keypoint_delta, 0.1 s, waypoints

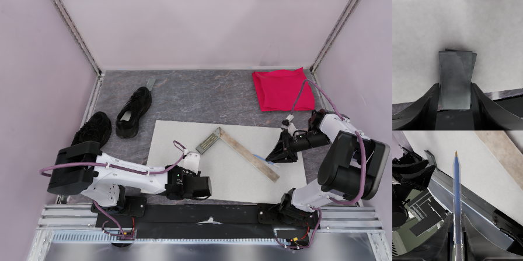R 248 735 299, -77 64 2, 61 75 -26, 9. L -53 816 215, 11 88 46, 98 -2 -21, 37. Camera 851, -2 87 50, 100 3 0

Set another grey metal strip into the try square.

R500500500505507498495494502 L500486500487500503514500497
